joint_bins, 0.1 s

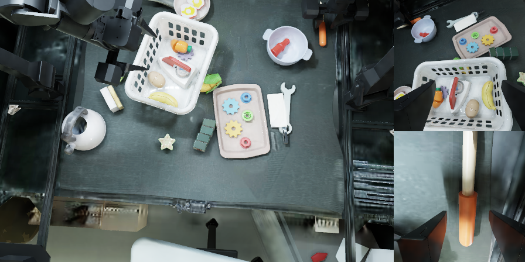R joints -71 99 59 -59 -3 18, 239 -373 32, -14 0 -99, 0 -100 0, 45. L joints 0 71 80 -56 0 21, 5 130 288, 1 -68 -73, -94 25 -24, 69. Camera -294 13 896, 20 1 -98, 3 -100 0

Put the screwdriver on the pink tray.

128 129 126 132 128 128 132 128 128 128 128 128 128 205
